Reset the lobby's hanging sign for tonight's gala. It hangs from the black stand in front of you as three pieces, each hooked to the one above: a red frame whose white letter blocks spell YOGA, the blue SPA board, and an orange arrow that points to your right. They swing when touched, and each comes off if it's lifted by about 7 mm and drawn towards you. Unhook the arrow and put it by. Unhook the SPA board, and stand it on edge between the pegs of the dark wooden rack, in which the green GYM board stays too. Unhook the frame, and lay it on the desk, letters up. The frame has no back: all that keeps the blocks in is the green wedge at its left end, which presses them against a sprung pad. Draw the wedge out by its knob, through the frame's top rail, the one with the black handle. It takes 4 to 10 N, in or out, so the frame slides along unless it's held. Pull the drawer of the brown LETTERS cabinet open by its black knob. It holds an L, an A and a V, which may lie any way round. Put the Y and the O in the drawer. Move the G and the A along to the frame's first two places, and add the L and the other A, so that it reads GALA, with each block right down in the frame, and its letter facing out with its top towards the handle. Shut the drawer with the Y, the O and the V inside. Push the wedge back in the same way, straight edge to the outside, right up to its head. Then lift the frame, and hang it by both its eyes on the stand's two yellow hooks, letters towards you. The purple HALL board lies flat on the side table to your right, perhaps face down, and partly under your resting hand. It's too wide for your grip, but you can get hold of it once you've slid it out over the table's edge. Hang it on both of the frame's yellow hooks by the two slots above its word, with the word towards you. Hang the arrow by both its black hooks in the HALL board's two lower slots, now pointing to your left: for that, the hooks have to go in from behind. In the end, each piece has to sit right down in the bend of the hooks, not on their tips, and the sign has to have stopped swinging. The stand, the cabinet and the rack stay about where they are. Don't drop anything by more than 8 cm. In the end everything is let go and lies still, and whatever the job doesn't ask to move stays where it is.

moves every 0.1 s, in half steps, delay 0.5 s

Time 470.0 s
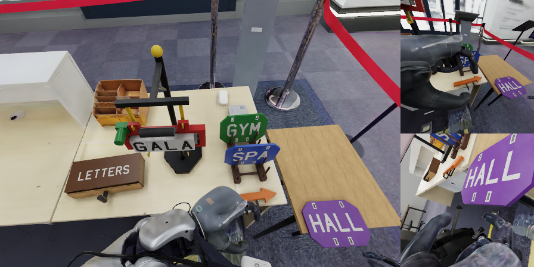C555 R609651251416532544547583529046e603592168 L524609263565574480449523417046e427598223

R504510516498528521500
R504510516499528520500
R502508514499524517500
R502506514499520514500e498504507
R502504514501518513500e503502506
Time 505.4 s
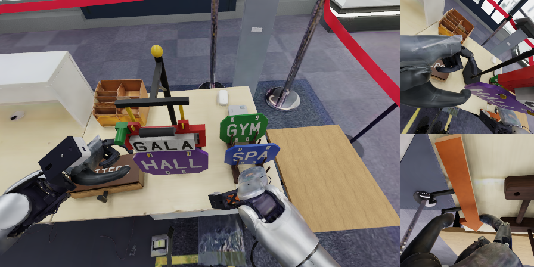C555 R538651295550585485508512599039e563601226 L453597299593538503505497400035e380584220

hold
L498506489497500500506
L495510477494500500506
L492516474492500500500
L491516473491500503500
L491516473491502503500
L492514474491502503500
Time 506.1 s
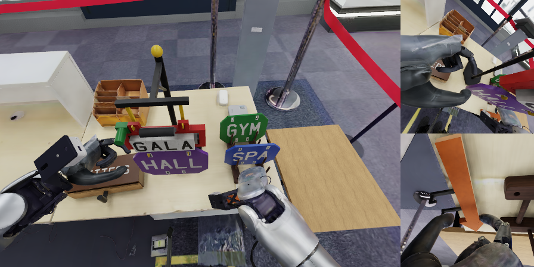C555 R538651295550585485508512599039e563601226 L451596299593538503504497400036e379583219

L494516473491500503500
L495512477493500501500
L499514479494502500505
L506516478494504500505
L512518475494504500500
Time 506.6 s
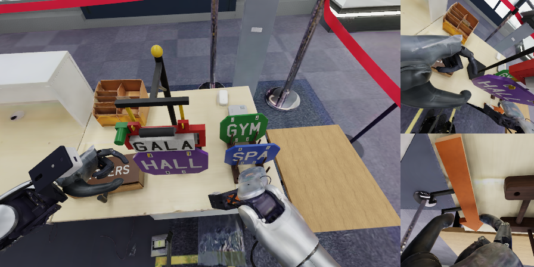C555 R538651295550585485508512599039e563601226 L450599292592538499503491400039e376583215

L512518475496504501500
L512518475494504503500
L511516476494504503500
L511516476496504501500
L508514482
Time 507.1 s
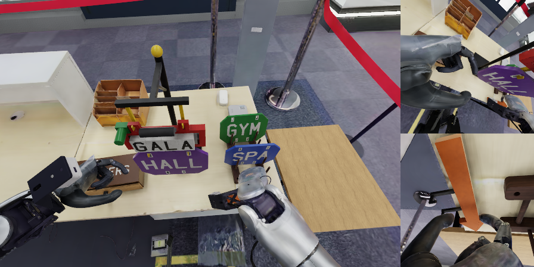C555 R538651295550585485508512599039e563601226 L450602287592539496502485401042e375583212

L512512483497502500505
L516514482497504500505
L520514481
L523514481497504500500
L523514481497506500500
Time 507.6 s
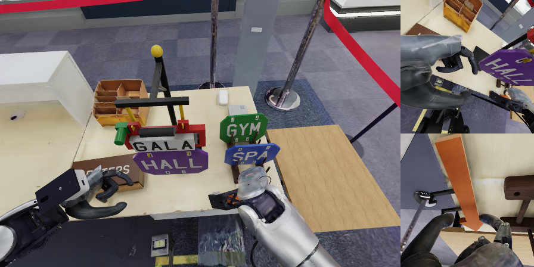C555 R538651295550585485508512599039e563601226 L453606281591540491498482402042e375584211

L523514481499506499500
L522514482499504499500
L519512485497504500500
L519512488
L522514485499504501500
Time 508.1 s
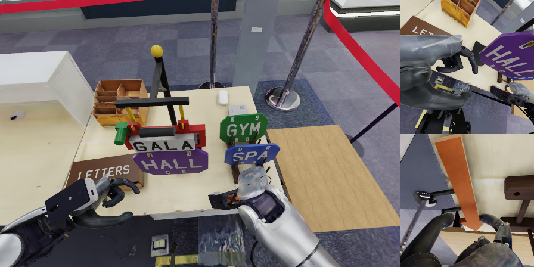C555 R538651295550585485508512599039e563601226 L457609277591540487495480402045e376585210

L525514482499506501500
L525512485
L525514485499504499500
L525514485499506499500
L526514484500506500500
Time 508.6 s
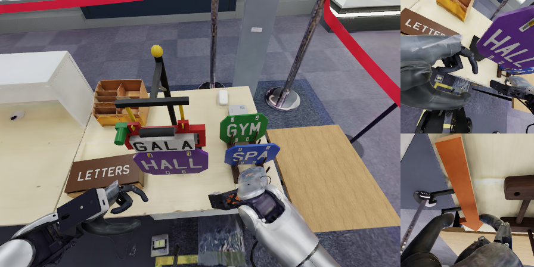C555 R538651295550585485508512599039e563601226 L462612273590540483492478403045e378587210

L522510488
L522510488499504499505
L523512487500506500505
L526512487
L526510487500504500500
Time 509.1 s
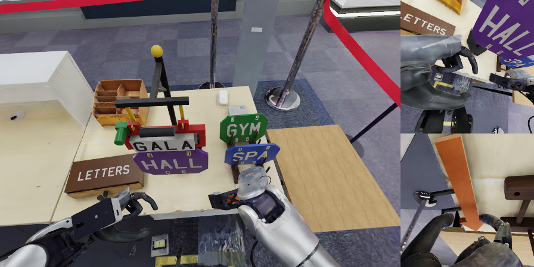C555 R538651295550585485508512599039e563601226 L467616269589540479487478403045e381590210

L526512487499506499500
L526512487
L526510487500504500500
L523510487500504500500
L522510488500504500500
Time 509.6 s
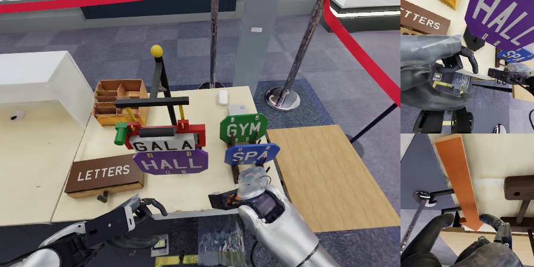C555 R538651295550585485508512599039e563601226 L473618266588541476483478404048e384592210

L524510488500506500500
L527512488
L527510488500504500500
L529510487500506500500
L527510488
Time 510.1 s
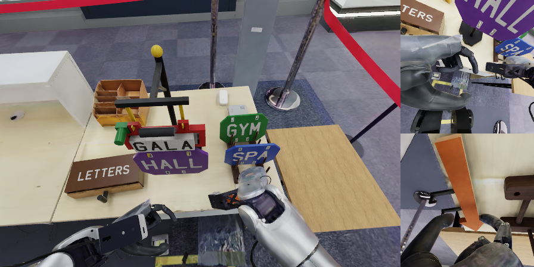C555 R538651295550585485508512599039e563601226 L478621263587541472480478405048e388594211

L527508488501506499500
L523508489
L524508491500504500500
L526508490501504501500
L527508488501506501500
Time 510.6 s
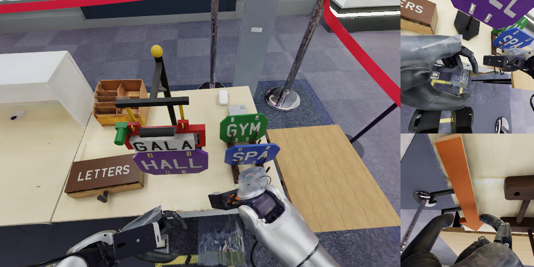C555 R538651295550585485508512599039e563601226 L484625260585541468476477406048e392596212

L527510491
L527510491501504499500
L527508488501506499500
L527508488
L524506491500504500500e524510494
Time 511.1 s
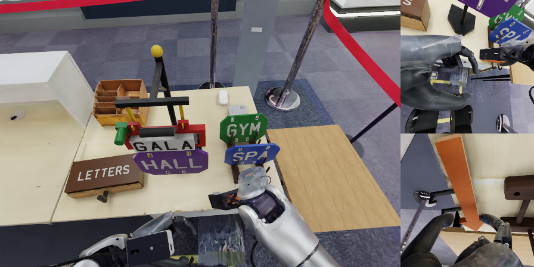C555 R538651295550585485508512599039e563601226 L490627257584542465472477407048e396597213

L522506491500504500500
L522508488500504500500
L520508489
L519506491500504500500
L517504492
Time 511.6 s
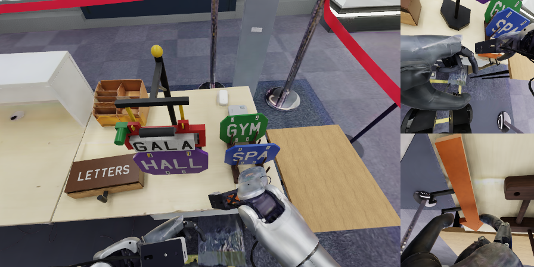C555 R538651295550585485508512599039e563601226 L496630255582542462468478408048e401599213

L516504493
L514502495501502499500
L512502495
L512504495500504500500
L510504496
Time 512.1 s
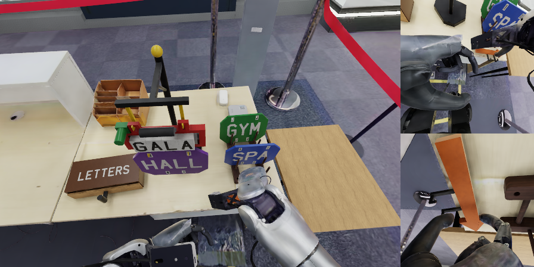C555 R538651295550585485508512599039e563601226 L500632252581543459466478409048e405600213

L511502498e514506492
L510502496e515508489
L513504491
L512504492500502500500
L512502495
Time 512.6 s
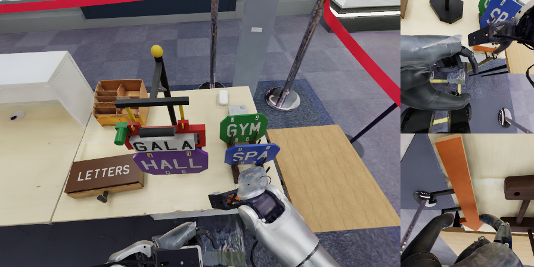C555 R538651295550585485508512599039e563601226 L502633251580543457464478410048e407601213

L512502495
L512502495501504499500
L510502496
L507500499
L504498499
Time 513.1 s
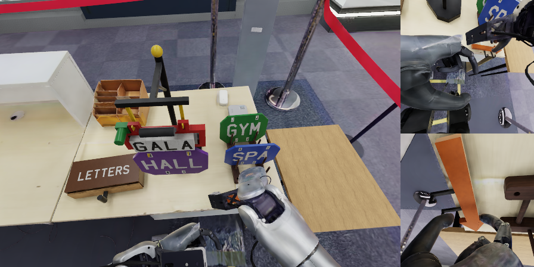C555 R538651295550585485508512599039e563601226 L504634250579543457463478410048e409602212

hold
hold
hold
R500512500
R501522501503500500500
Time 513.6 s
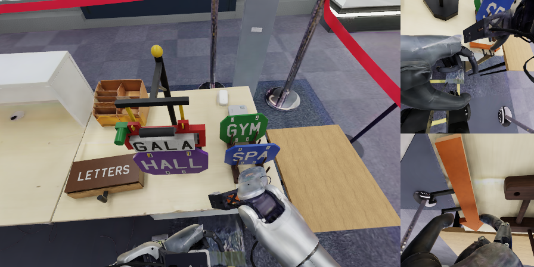C555 R538651295550585485508512599040e563601226 L506635250579543456461478410048e411602212

R501524501
R501526499501500501500
R499520499
R500514497
R500508497500500500460
R499504499500500500460
R499502499500500500481
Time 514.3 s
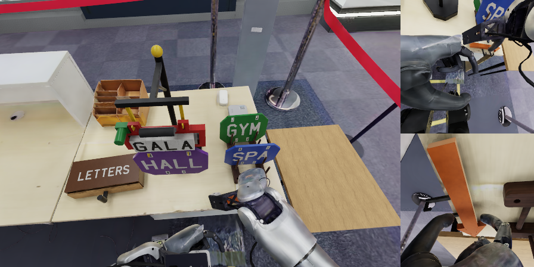C555 R538655295550586487508511599040e563601226 L506635249579543456461479410048e411602212

R500502497500500500483
R500502497500500500483
R500502497500500500483
R500490497
R500478497
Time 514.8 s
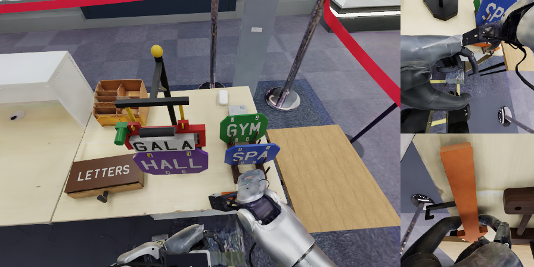C555 R538657295549586487508510599020e563602226 L506635249579543456461479410048e411602212

R503474500
R503474500
R503484500
R503496500
R504502499
R504502499
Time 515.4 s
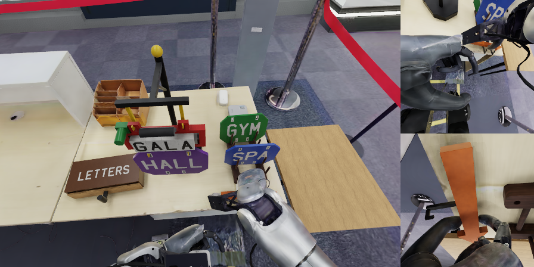C555 R538654295549586488508510599020e563602226 L506635250579543456461479410048e411602212

hold
hold
hold
hold
R526500495500484500490
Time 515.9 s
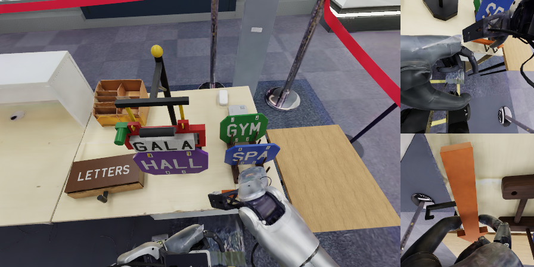C555 R538651295549586488508510599020e564602225 L506635250579543456461479410048e411602212

R551500488501470501490
R573502484501466499490
R573502484503464497490
R573502487503464497490
R573502487500466497490
R573500487501466499490
R573498490503466497490e593448498
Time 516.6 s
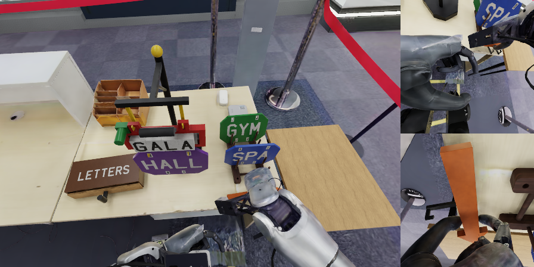C555 R544651293549587495493509599020e574602224 L506635250579543456461479410048e411602212

R575500487503466497490e586444499
R575496490503464497490
R574498488503464497490
R573498490503466497490
R574500488502466496490
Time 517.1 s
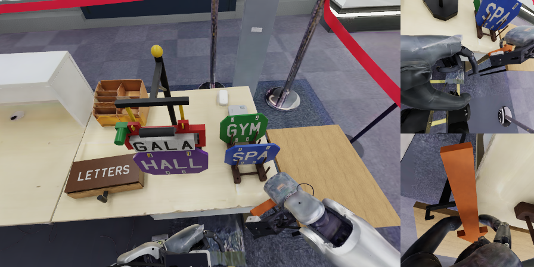C555 R560652290546588513461507592020e599595221 L506635250579543456461479410048e411602212

R573498490501466499490
R573498490501466499490
R568500491503468497490e527460505
R544500494500482497490e518470511
R538498500500486497490
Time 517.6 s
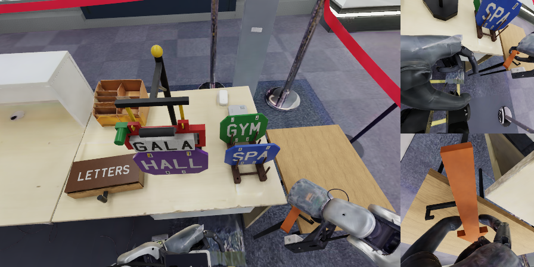C555 R576651286539587530432505573020e616583219 L506635250579543456461479410048e411602212

R534500498503482500490
R537504496501484499490
R521502497501490499490
R511510500
R506516500e494500514
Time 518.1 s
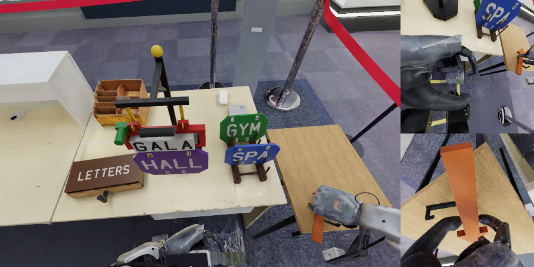C555 R590652283530587539416504554020e623575218 L506635250579543456461479410048e411602212

R500516500500498500490e494500514
R500510506
R498510504
R499510501
R500510500
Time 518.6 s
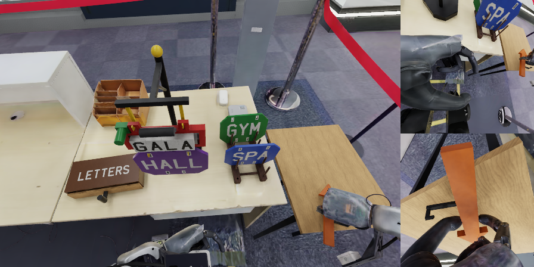C555 R596653282526586543411504546020e623574219 L506635250579543456461479410048e411602212

R500512500
R499508499500498500527
R497504500500498500527
R499502499499498499521
R499502499499498499505
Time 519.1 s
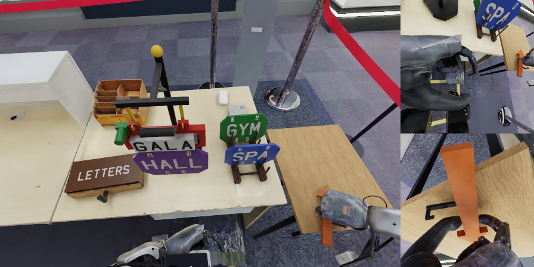C555 R597656282526586543411504545020e622575221 L506635250579543456461479410048e411602212

hold
hold
hold
hold
hold
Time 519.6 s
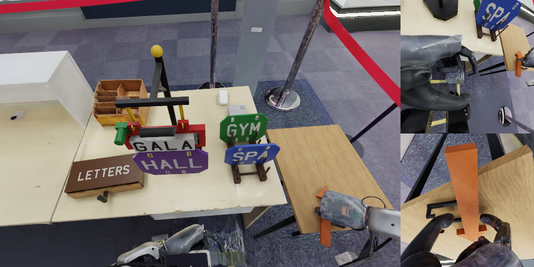C555 R597657282525586543410504544040e621575221 L506635250579543456461479410048e411602212

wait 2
R496474498500500503500
R490446495
R472454488500504511500
R451474477498504521500
R446488471496504523500
R446492471496504523500
R440494468496504523500
R436494467496504523500
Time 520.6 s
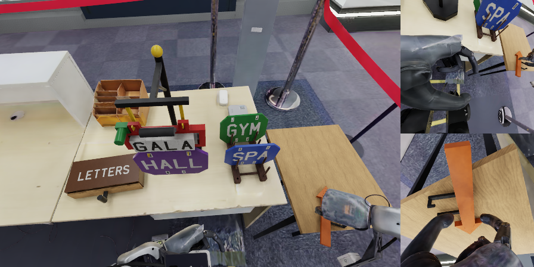C555 R594651281523587543410502544040e624572219 L506635250579543456461479410048e411602212

R458496479498502515500
R458496479497502517500
R443492474495506524500
R435492468493504525500
R436490467493504525500
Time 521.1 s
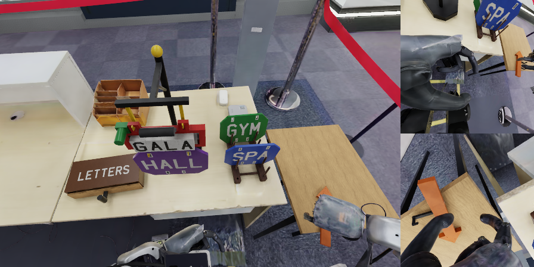C555 R579648275506591540413485548040e625572216 L506635250579543456461479410048e411602212

R435488468493506525500e489526477
R442490470494506522500e487528477
R442492464491506525500
R439488467489506529500
R450488473492506524500
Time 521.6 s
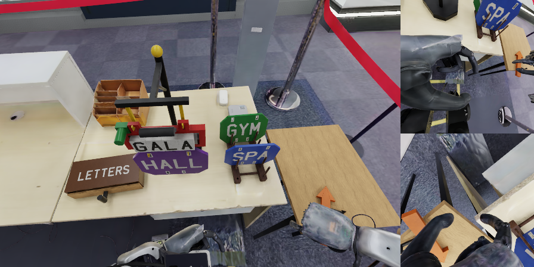C555 R565646268490593537419471551040e624575214 L506635250579543456461479410048e411602212

R449486471492508524500
R442484467488508528500
R456488473491506522500
R456486473489506524500e481526471
R446482468485510531500e474534464
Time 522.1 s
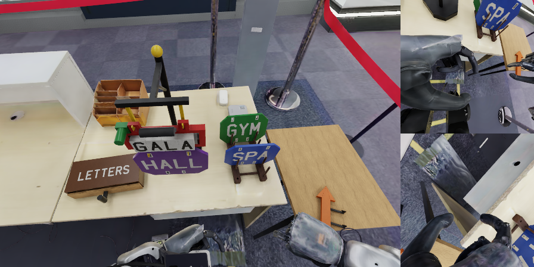C555 R550642261471590532430458557040e621581210 L506635250579543456461479410048e411602212

R443482463482512533500
R447480467480512532500
R454478471480512532500
R457480472480512532500e468530454
R463482472479512530500e465530445
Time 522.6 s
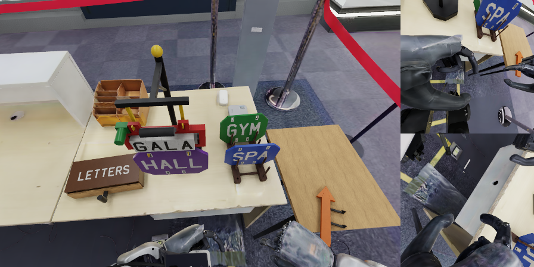C555 R538638255454585526444449565040e617586206 L506635250579543456461479410048e411602212

R467482473476514530500
R472482479478514529500
R477482481478514529500
R482486484478514529500e464516444
R486488485478516529500e460516436
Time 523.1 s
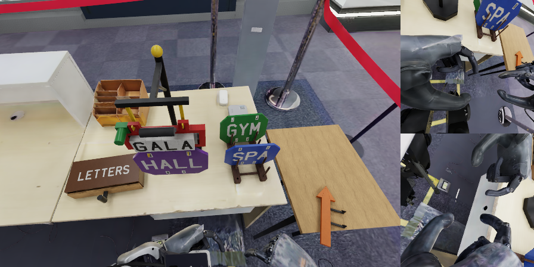C555 R526633247433572519467448579040e610594197 L506635250579543456461479410048e411602212

R493492487474518527500
R498492489475516526500
R503490494476516525500e471504451
R504492496476516525500e465502445
R507496496478518523500
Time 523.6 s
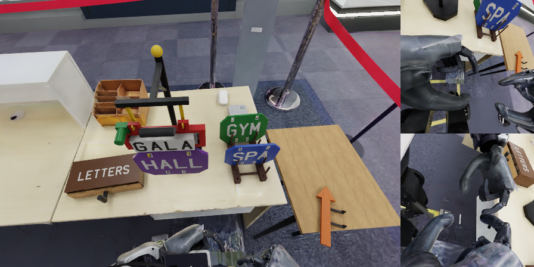C555 R520628243418555516490459591040e603598187 L506635250579543456461479410048e411602212

R510500496478516520500
R510500499484512515500
R504500499493504507500e484498477
Re486500483
hold
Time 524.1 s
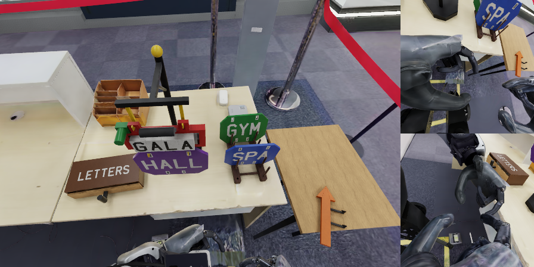C555 R520626242410539518511480597040e595599176 L506635250579543456461479410048e411602212

hold
hold
R508500500490508510500
R518500502480516519500
R524504502477520522500
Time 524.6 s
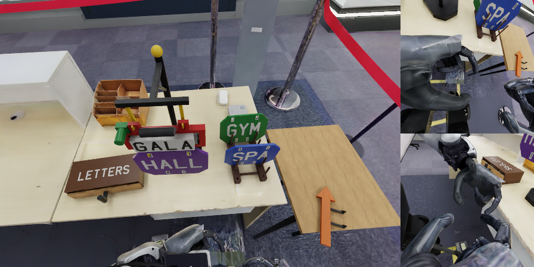C555 R521626242408533520518491598040e592599171 L506635250579543456461479410048e411602212

R527508505477520522500e473494465
R528510507475518523500e471494466
R531510507475520523500
R534512507477522522500
R535514508477522522500
R538518508477522522500
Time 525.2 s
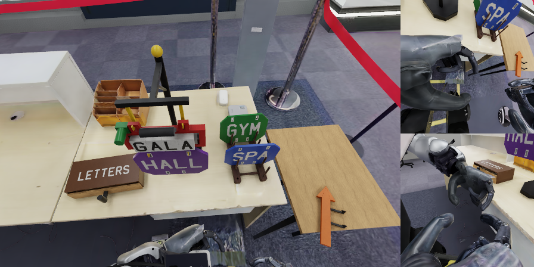C555 R525627243407524527529507595040e590598167 L506635250579543456461479410048e411602212

R539518510478522520500
R542520510478522520500
R542522510477522522500e474494481
R542522510478522520500e472496482
R545522510478524520500
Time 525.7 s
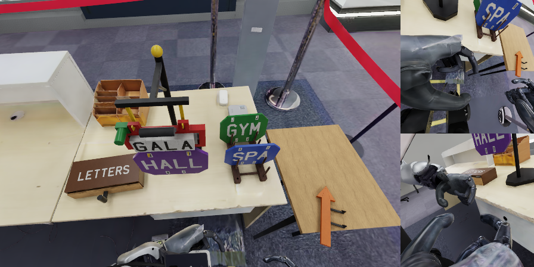C555 R534630245409512541542534584040e585596161 L506635250579543456461479410048e411602212

R548524510479524522500
R548524510481524521500
R546526509481526521500
R548526510481526521500
R549528509481526521500
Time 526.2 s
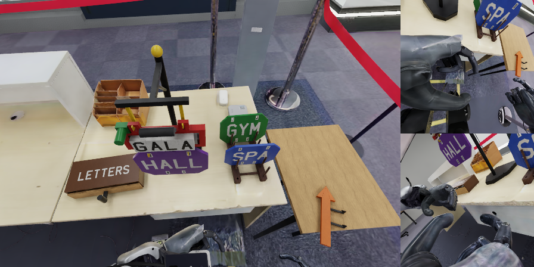C555 R545635248418505557549559565040e580595157 L506635250579543456461479410048e411602212

R549528509484528521500
R548528510484528521500
R548526510484528521500
R549524509487528521500
R549526509489528521500
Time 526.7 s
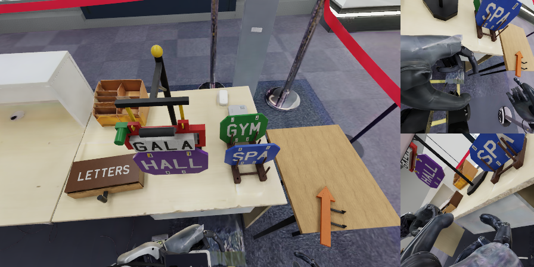C555 R558641251433501574547578541040e577596156 L506635250579543456461479410048e411602212

R548526507489530521500
R548524507489530521500
R527514505494516511500
R523512504495514510500
R530518502492520512500e477508513
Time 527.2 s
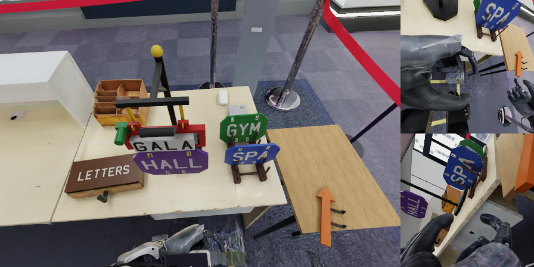C555 R571648253454502589538590518040e572597158 L506635250579543456461479410049e411602212

R528516504492520512500e475508515
R514508503497510508500
R511506503498508507500
R515510502497510508500
R514508503497510508500
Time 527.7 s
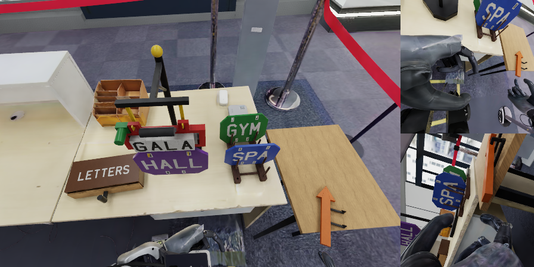C555 R581653253473503596528596505040e569599160 L506635250579543456461479410049e411602212

R511506503497508506500
R508506503497506506500
R508506503497506506500
R510506502498506504500
R510506502498506504500
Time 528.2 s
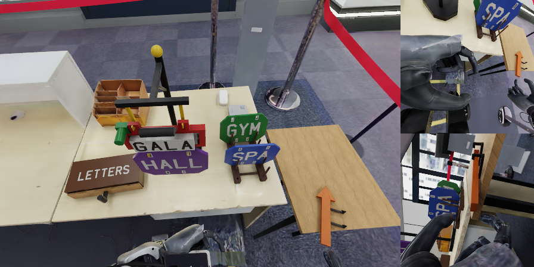C555 R586656254483505598521598498040e565600163 L506635250579543456461479410049e411602212

R504504502
hold
hold
hold
R498504515
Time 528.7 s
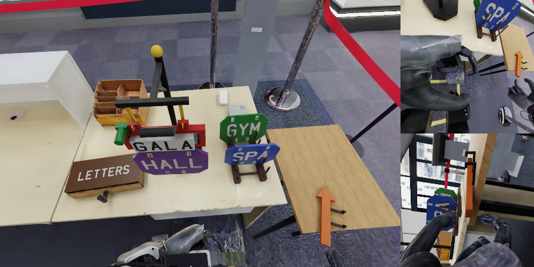C555 R589657254488507599517598495040e565601164 L506635250579543456461479410049e411602212

R496506531
R493502539
R494500538
R498500524
R499500514
R498502510
R498500507500500500460
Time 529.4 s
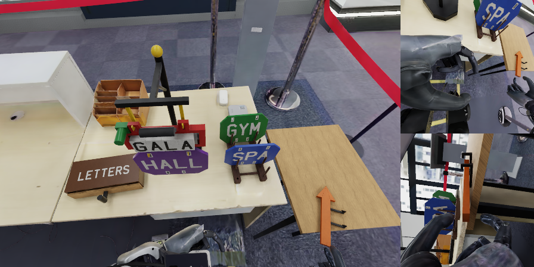C555 R588658258490507599516599494040e564602167 L506635250579543456461479410049e411602212

R500498503500500500460
R501500501500500500487
R501500501500500500492
R501498501500500500492
R500500500500500500492
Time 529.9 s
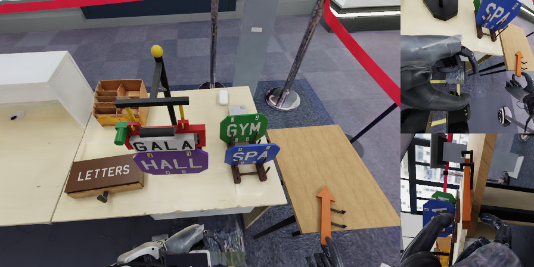C555 R588658262490507599516599495028e564604171 L506635250579543456461479410049e411602212

R500488500
R501476501
R500470500
R499470499e488496490
R499484499e486496494
R500496497
